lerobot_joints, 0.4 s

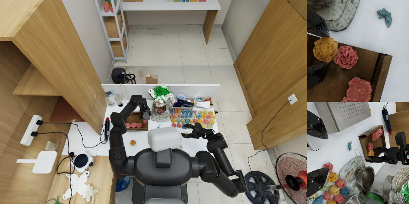R joints 24 -41 -10 -133 -12 31 54, 356 -180 156, 39 72 -58, 90 -44 6, 63. L joints -70 19 -76 -42 -38 -48 -68, 533 145 44, -1 0 -100, -26 97 0, 55. Camera -144 30 1395, 53 3 -85, 2 -100 -2
{"right_j1.pos": 24.1, "right_j2.pos": -41.1, "right_j3.pos": -10.5, "right_j4.pos": -132.8, "right_j5.pos": -12.3, "right_j6.pos": 30.8, "right_j7.pos": 53.9, "right_grip.pos": 69, "left_j1.pos": -69.7, "left_j2.pos": 19.3, "left_j3.pos": -76.1, "left_j4.pos": -42.2, "left_j5.pos": -37.5, "left_j6.pos": -48.5, "left_j7.pos": -68.4, "left_grip.pos": 60}

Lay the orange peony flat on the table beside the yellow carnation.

{"right_j1.pos": -23.3, "right_j2.pos": -49.3, "right_j3.pos": 23.9, "right_j4.pos": -132.7, "right_j5.pos": -10.1, "right_j6.pos": 54.3, "right_j7.pos": 65.8, "right_grip.pos": 80, "left_j1.pos": -67.2, "left_j2.pos": 32.6, "left_j3.pos": -69.6, "left_j4.pos": -70.1, "left_j5.pos": -27.6, "left_j6.pos": -41.2, "left_j7.pos": -80.8, "left_grip.pos": 43}
